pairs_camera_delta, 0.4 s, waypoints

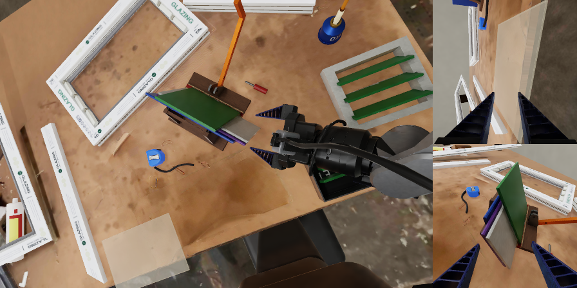R 100 -30 541, -76 -19 62, 15 -98 -12, 82. L -223 473 660, -7 -85 53, 47 44 77, 38. Camera 692, -22 -8 -97

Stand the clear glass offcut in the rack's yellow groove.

R: position x=+0 y=+0 z=+0 rotation rx=+0.0 ry=+0.0 rz=+0.1 grip=+1 | L: position x=+6 y=+9 z=+41 rotation rx=+2.1 ry=-4.2 rz=+5.4 grip=-1
